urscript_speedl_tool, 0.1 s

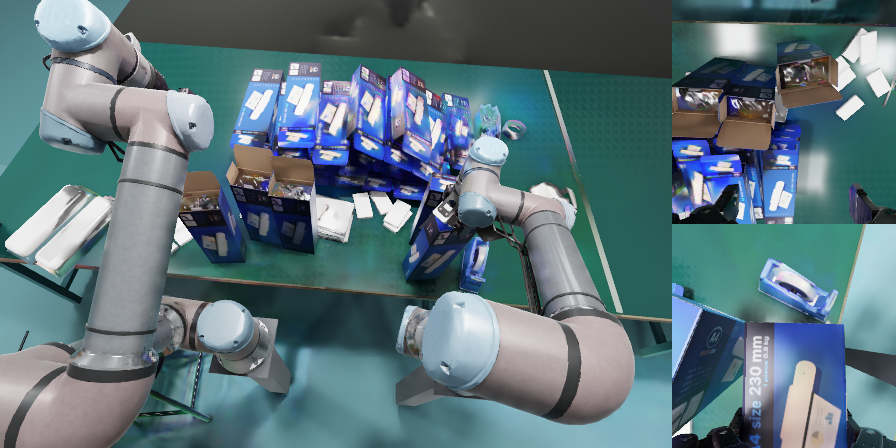R 345 881 531, 0 100 1, 16 1 -99, 72. L -338 537 596, 0 89 46, -100 -3 8, 87. Camera 1226, 1 86 51, 100 -2 0

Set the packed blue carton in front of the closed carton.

speedl(in_tool([-0.017, 0.000, 0.007, 0.00, 0.00, 0.00]), a=5) # right
rq_move(110) # right
speedl(in_tool([0.000, 0.000, 0.000, 0.00, 0.00, 0.00]), a=5) # left
rq_move(1) # left
